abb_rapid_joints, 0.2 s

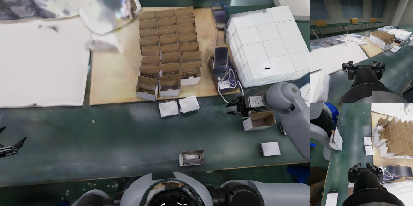R joints -150 2 115 115 20 -17 -76, 350 -331 181, 14 34 -93, 99 2 15, 25. L joints 135 -40 -114 -92 -40 24 76, 306 584 257, 73 -40 -56, -48 -88 0, 102. Camera 96 24 1178, 30 -2 -95, -8 -100 0
T_ROB_R: MoveAbsJ [-149.7,1.6,115.0,115.4,19.7,-17.0,-76.3], vmax, fine, tool0;
T_ROB_R: g_MoveTo 24.9;
T_ROB_L: MoveAbsJ [134.6,-39.9,-113.7,-91.7,-40.4,23.6,76.0], vmax, fine, tool0;
T_ROB_L: g_MoveTo 101.8;

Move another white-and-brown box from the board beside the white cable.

T_ROB_R: MoveAbsJ [-150.0,-10.1,114.9,112.2,21.8,-24.4,-74.6], vmax, fine, tool0;
T_ROB_R: g_MoveTo 25.9;
